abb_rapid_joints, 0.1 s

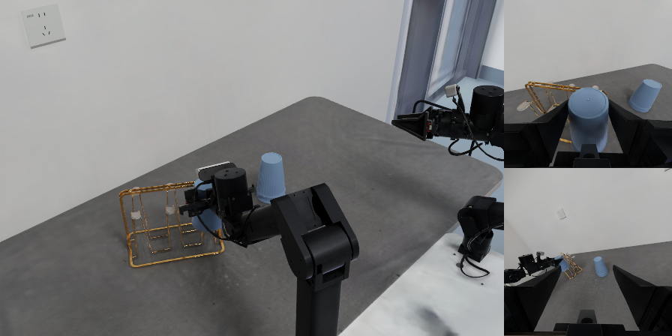R joints 3 18 37 -22 -21 18, 218 -232 315, 92 39 -10, 34 -88 -34, 90. L joints -17 91 50 27 1 1, 463 152 193, 91 -31 -28, -32 -95 -1, 62. Camera -265 710 859, 60 -58 -56, -70 -71 -1
T_ROB_R: MoveAbsJ [3.0,18.5,37.3,-21.9,-20.6,18.1], vmax, fine, tool0;
T_ROB_R: g_MoveTo 90.4;
T_ROB_L: MoveAbsJ [-17.1,91.2,49.8,27.4,1.2,0.8], vmax, fine, tool0;
T_ROB_L: g_MoveTo 62.5;

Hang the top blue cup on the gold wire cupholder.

T_ROB_L: MoveAbsJ [-17.1,95.3,47.2,35.0,1.4,0.5], vmax, fine, tool0;
T_ROB_L: g_MoveTo 21.3;
